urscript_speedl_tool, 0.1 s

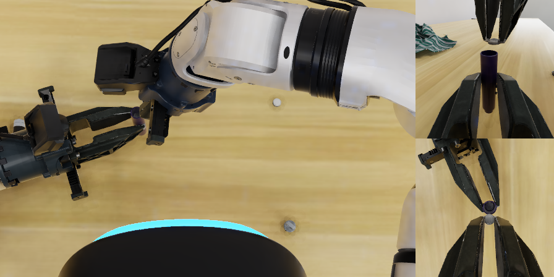R -46 734 259, -37 93 2, 7 1 100, 8. L -65 772 258, 95 -1 32, 32 -1 -95, 13. Camera 842, 1 95 30, 100 -1 0

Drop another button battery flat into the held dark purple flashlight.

speedl(in_tool([0.010, -0.002, 0.011, 0.00, 0.00, 0.00]), a=5) # right
rq_move(248) # right
speedl(in_tool([0.000, 0.000, 0.000, 0.00, 0.00, 0.00]), a=5) # left
rq_move(255) # left
